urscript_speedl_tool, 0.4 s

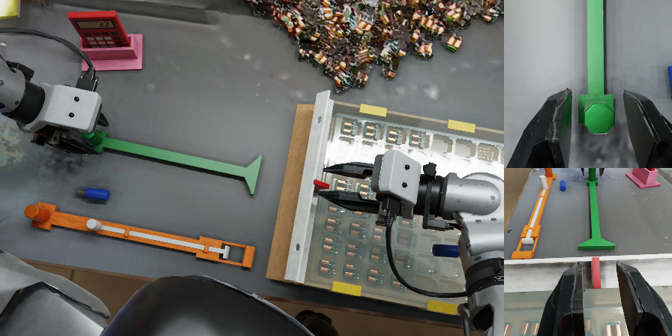R 97 644 133, -92 33 19, 21 1 98, 25. L -212 690 207, 52 84 -12, -22 0 -98, 37. Camera 724, 0 97 23, 100 0 0

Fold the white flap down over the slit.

speedl(in_tool([-0.006, 0.002, 0.033, 0.02, -0.29, -0.02]), a=5) # right
rq_move(178) # right
speedl(in_tool([0.012, 0.001, -0.027, -0.01, 0.00, 0.01]), a=5) # left
rq_move(127) # left
